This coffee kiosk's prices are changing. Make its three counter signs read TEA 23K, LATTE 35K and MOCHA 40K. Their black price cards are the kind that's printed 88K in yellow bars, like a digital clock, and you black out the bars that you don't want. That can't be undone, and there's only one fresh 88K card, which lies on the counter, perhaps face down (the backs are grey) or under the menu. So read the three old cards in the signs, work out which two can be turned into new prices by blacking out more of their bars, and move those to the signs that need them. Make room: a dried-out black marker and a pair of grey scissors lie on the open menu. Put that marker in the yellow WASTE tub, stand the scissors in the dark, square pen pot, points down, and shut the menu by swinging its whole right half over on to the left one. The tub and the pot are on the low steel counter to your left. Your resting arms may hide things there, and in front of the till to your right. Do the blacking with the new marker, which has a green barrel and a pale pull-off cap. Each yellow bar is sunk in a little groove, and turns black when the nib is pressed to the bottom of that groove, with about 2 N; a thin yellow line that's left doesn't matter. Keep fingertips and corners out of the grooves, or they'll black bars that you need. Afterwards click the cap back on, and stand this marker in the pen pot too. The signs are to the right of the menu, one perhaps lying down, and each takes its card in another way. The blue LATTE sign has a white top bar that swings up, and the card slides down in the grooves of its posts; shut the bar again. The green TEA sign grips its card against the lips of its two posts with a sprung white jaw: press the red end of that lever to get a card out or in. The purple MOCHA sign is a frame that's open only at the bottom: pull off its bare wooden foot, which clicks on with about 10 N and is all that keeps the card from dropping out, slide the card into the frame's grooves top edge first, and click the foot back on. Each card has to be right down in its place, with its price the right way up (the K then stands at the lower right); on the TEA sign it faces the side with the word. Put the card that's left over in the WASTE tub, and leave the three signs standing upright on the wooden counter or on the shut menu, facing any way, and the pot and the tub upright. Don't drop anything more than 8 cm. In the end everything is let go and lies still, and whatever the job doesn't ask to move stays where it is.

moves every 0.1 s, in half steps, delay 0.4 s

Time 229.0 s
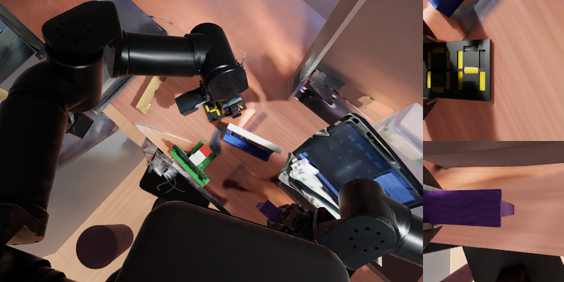C579 R540695240487598512434500425034e614618211 L514714320516598506463500593062e446612297

L496480507
L494460514
L490446515490478494490
L486446510482458486490
L479458508477448484490
L479468498472444483490
R500478500 L480472495470442483490
R500456500e510474514 L478474496472442483490
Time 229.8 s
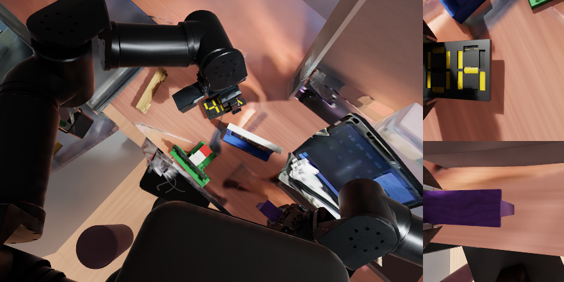C579 R540695240487598512434500425034e614618211 L512707321518598502454506589062e442610297

R492444525514508515490e523462479 L479474493472444483490
R484442548526516528490 L477476492470444483490
R480456553531522537490 L478474494471444485490
R476474554535524544490 L477474492473444485490
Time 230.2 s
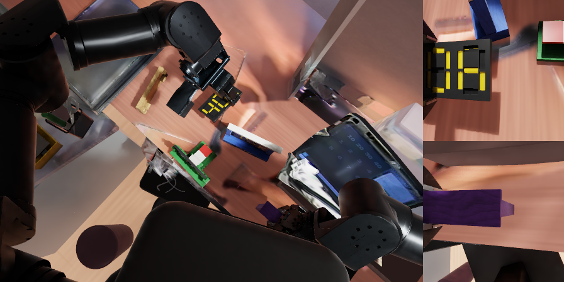C579 R539692239486599511434499425034e615617210 L508700321531595493425529560062e429612296

R476484548536524546490 L478474489472446483490e425522452
R476488540531524545490 L476476488470446483490e428520449
R473494539529524546490 L478474487470444483490
R474496542529524546490 L478474487470444483490
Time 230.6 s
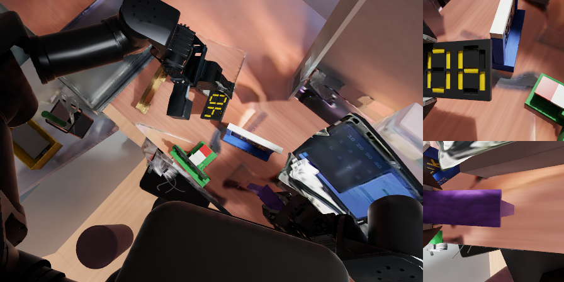C579 R534682251467588533426497433034e619610200 L505694320546588490413547518062e414615290

R472498541530524548490 L479472485472446483490
R469498546532524547490 L478474487473446485490
R467500546532524547490 L480472487470446483490
R464496551532524549490e431614496 L480472487470446483490
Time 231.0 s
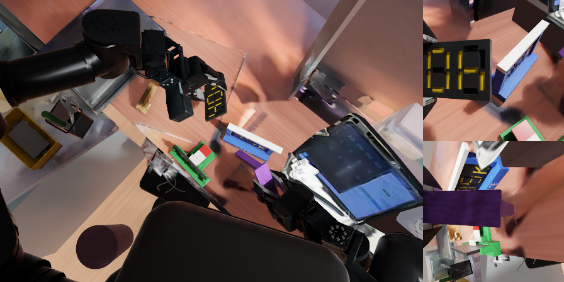C579 R528676264449560562418488444034e620608187 L501688319560580495422556472062e400617281

R462494552532524549490e410622496 L478472487473446485490
R467494555532526549490 L480470487473446485490
R469494552531522545490 L480470487473446485490e468488465
R471494552530522541490 L480470487472446483490e473490468
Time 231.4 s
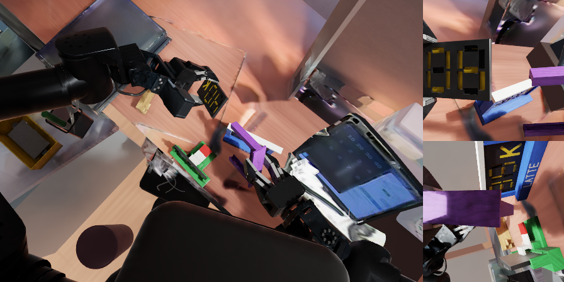C579 R522672276446521582417472452034e612623186 L497682318569572506449554433062e390615273

R480496539521516530490 L480470487470446483490
R485500527512510520490 L478472489471446485490
R497500513507506509490 L483470492475450486490
R500502506 L483474492477456486490
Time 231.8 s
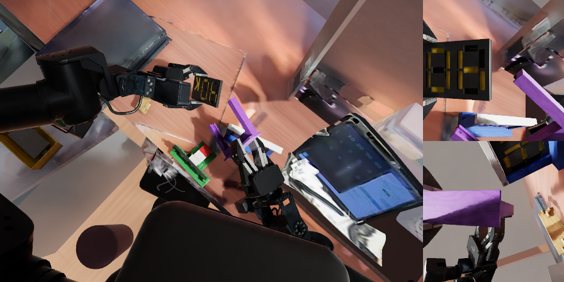C579 R516669286459483590422456456034e593645188 L493677317572566521489541410062e383612267

R502504501 L488480495485470490490
L493486496490480494490
L497492497495490497490
L499496498
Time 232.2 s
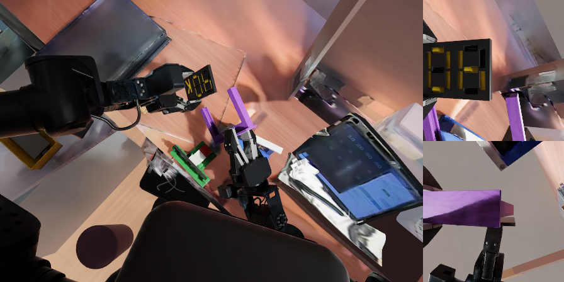C579 R513668291467471590425450457034e580653191 L489671316568564536529521407062e379609263

hold
hold
hold
hold
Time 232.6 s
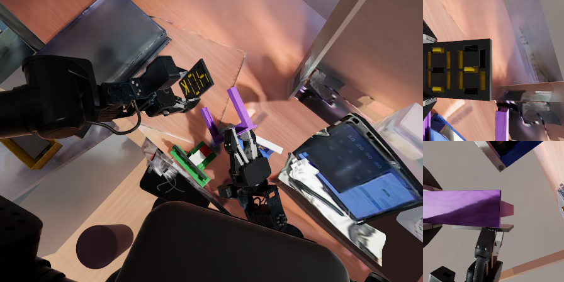C579 R513668291468471590425451457034e580653191 L487669315566564540542514410062e378608262

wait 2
L512506507
L524514512502500501490
L536522517
L542528517501500502490
L532520502
L521510486
L509504487
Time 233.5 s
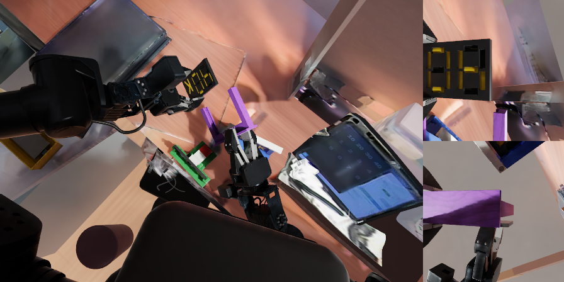C579 R513668291468471590424450457034e580653191 L490671316565564541542515410062e380611263

L506504492
hold
hold
hold
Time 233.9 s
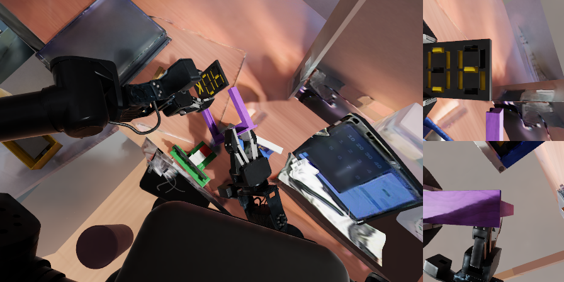C579 R513668291468471590424450457034e580653191 L496674317565564541542516411062e385617266

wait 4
L500498500
hold
L503498495
L506498490
L506500486
L506502484
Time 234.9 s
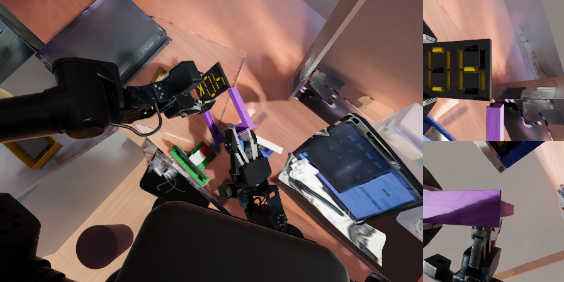C579 R513668291468471590424450457034e580653191 L496675316565564541542515410062e385618266

L505502488
L504502493
L501500496
hold
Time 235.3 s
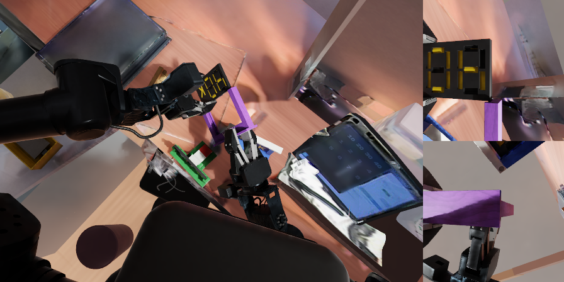C579 R514668291468471590424450457034e580653191 L497674315565564542542516411062e385618266

hold
L508502483501500502490
L514506469
L522508452
L523510450
L522510452
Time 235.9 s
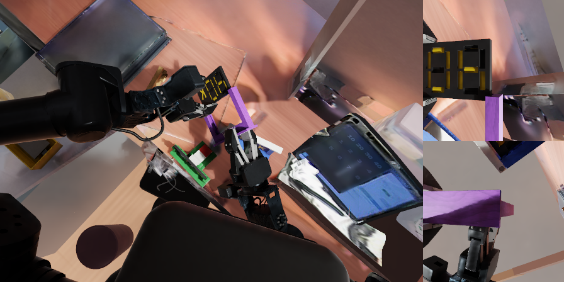C579 R514668291468471590424450457034e580653191 L497675314564564542542516411062e386619265

L519508457
L511504474
L505502488
hold
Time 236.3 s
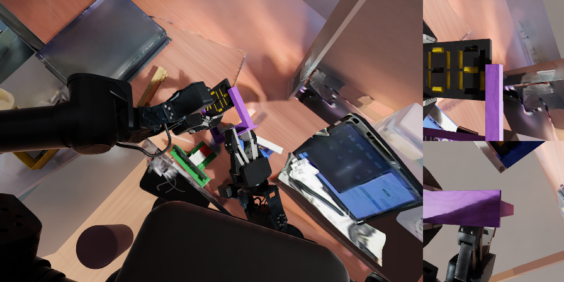C579 R514668291468471590424450457034e580653191 L501676306564564542542517411062e387622265

hold
L500500500500500500514
L500500500500500500512
L502500499500500500510
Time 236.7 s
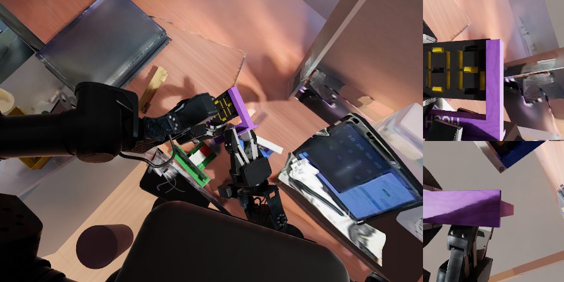C579 R514668291468471590424450457034e580653191 L503677302564564542542516411062e388624264

L502500499
hold
hold
hold
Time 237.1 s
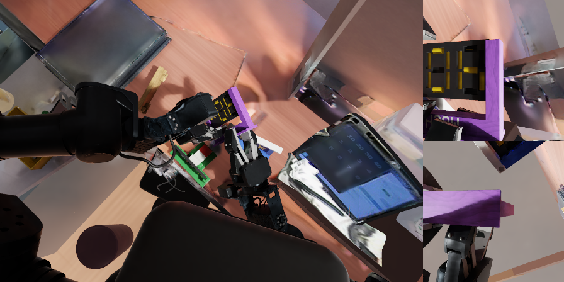C579 R513668291468471590424450457034e580653191 L503677302564564541542516411071e388624264

L487488491
L475476484
L470470483
L473472485
L483484492
L493494498
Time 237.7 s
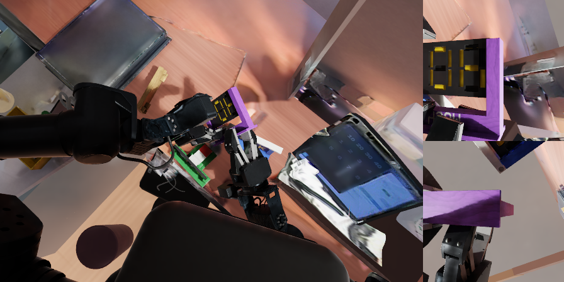C579 R513668291468471590424450457034e580653191 L501675300564565541542516410072e387623264

hold
hold
hold
hold
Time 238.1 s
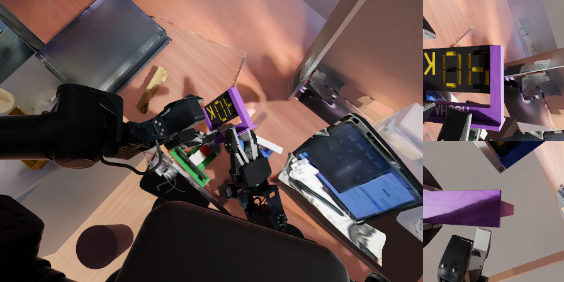C579 R513668291468471590424450457034e580653191 L497671298564565541542516411072e383617262

L484508511495494504462
L470516519491486507462
L438532540481472514471
L414544549472462518489
L400546565470458521500
L400548565470456521500
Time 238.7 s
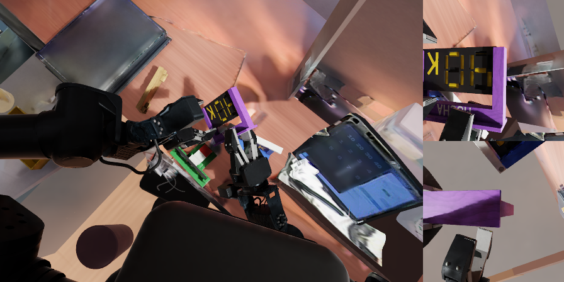C579 R514668291468471590424450457034e580653191 L495672298562566541544514411054e382616262

L398548568471454523500e508510506
L399548563469456521500e515518510
L410542558469460517500
L417538554474462518500
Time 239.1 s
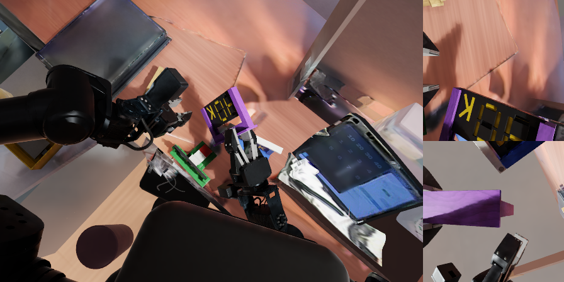C579 R514668291468471590424450457034e580653191 L479681307542582539565503424034e381614263

L445526540483474513500
L466518526490484507500
L484508511494492502500
L495504504
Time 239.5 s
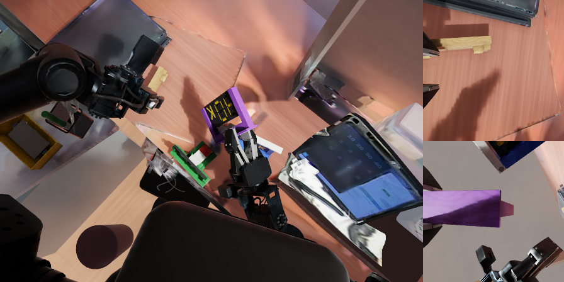C579 R514668291468471590424450457034e580653191 L459691317518594528584500446034e384616265

hold
hold
hold
L503514510
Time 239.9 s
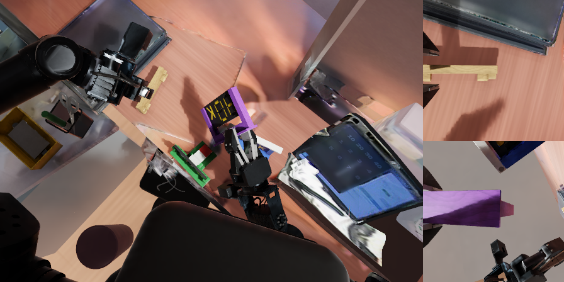C579 R514668291468471590424450457034e580653191 L452693322511597523590500456034e386618267

L507526519
L510536522
L510540522
L509542516
L507540510
L505522503500500500466
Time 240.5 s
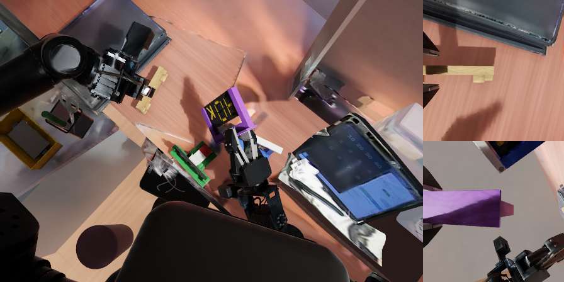C579 R514668291468471590424450457034e580653191 L453697324511597523590500456034e388620268

L502506501500500500466
L500500500500500500477
L500500500500500500488
L500500500500500500487
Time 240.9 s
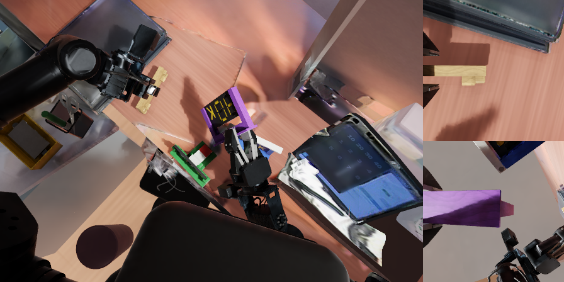C579 R514668291468471590424450457034e580653191 L455705327511597523590500455029e392623270

L500500500500500500487
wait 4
L500480500
L502460499
L525438501518512489490
L548430499531524477490
L560438485538532471490
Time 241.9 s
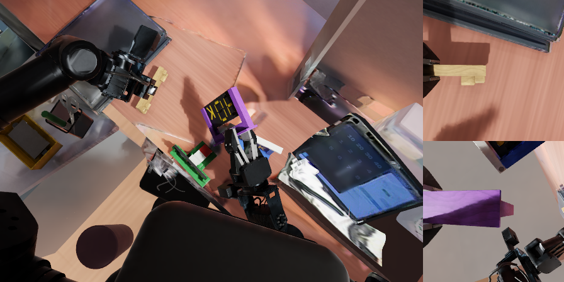C579 R514668291468471590424450457034e580653191 L455705327511597523590500456013e392623269

L563446480539534468490
L565450472539536468490
L565450474539534468490
L567452471537534469490
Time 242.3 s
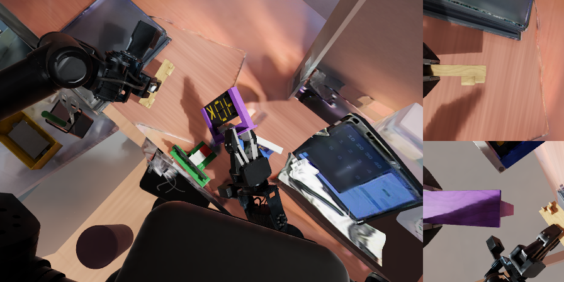C579 R514668291468471590424450457034e580653191 L462693328525590535584498446013e386618266

L565456472537534469490
L563458474537534469490e496520472
L563458474537534469490e505538474
L556464476532526473490
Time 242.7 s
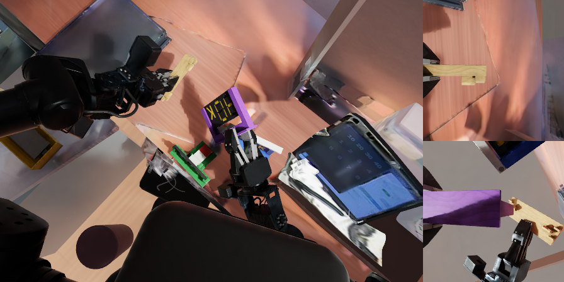C579 R514668291468471590424450457034e580653191 L476680326555567550567500426013e378613259

L550470478527522476490
L534488472515512486490
L519504470503502495490
L511504478
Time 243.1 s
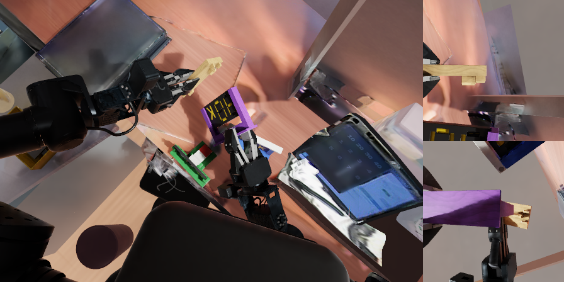C579 R514668291468471590424450457034e580653191 L490670321580537548548510413013e378616254

L506500490
hold
hold
L501496498
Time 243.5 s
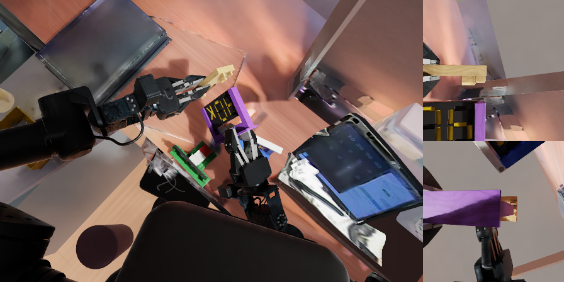C579 R514668291468471590424450457034e580653191 L496668316586526545542515411013e380621252

L498496494
L501498489
L505500486
L506500486
L506502486
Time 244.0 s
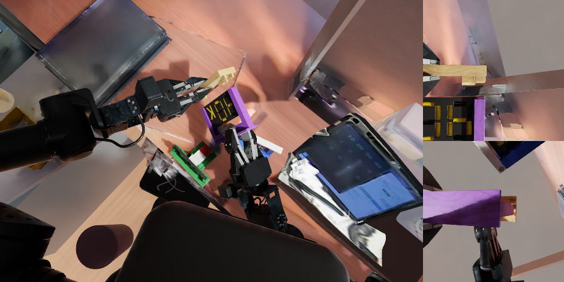C579 R514668291468471590424450457034e580653191 L496668315586526544542514410013e380621252

L506502486
L506502486
L507502488
L507502488
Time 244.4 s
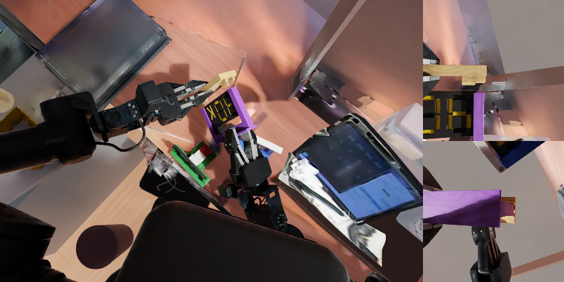C579 R514668291468471590424450457034e580653191 L497668313586526545542515411013e379621252

L506502486
L505502488
L505502488
L507500488
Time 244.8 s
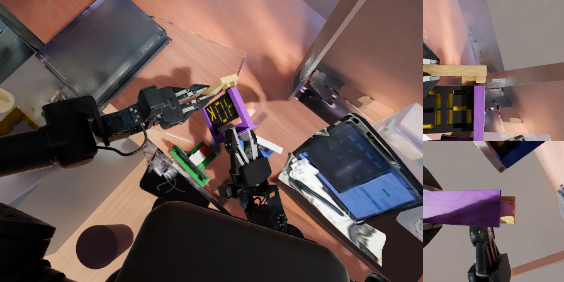C579 R514668291468471590424450457034e580653191 L498668311586526545542515411013e379621251

L505500488
L506500490
L504500493
L501500498
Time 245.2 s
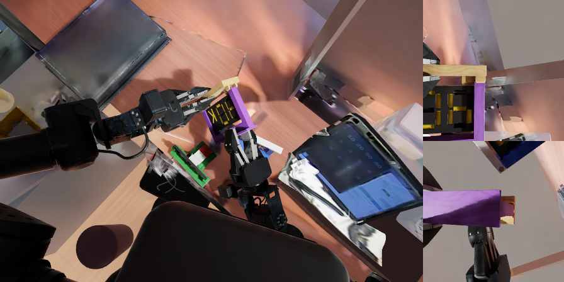C579 R514668291468471590424450457034e580653191 L498668310585526545543515411013e379622251

hold
L501500498
L503500495
L503500495
L501500498
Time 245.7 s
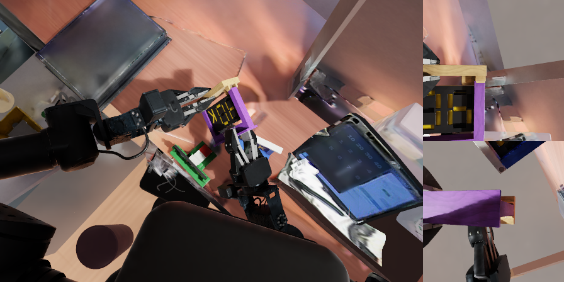C579 R514668291468471590424450457034e580653191 L498668310585526545543515411013e379622251

L501500498
hold
hold
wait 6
L501498502500500500521
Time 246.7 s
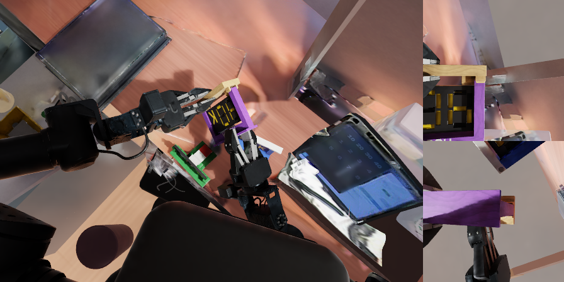C579 R514668291468471590424450457034e580653191 L498668309586526544542514410013e379622251

L501498502500500500521
L499498502500500500518
L499500502501500502506
hold
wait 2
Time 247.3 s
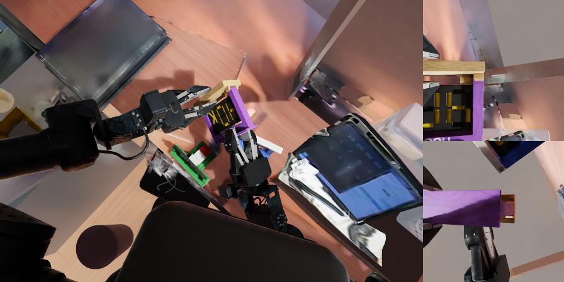C579 R513668291468471590424450457034e580653191 L499668309586526544542514410030e379622251

L481496493
L467490484
L461492480
L465494479
L479498485
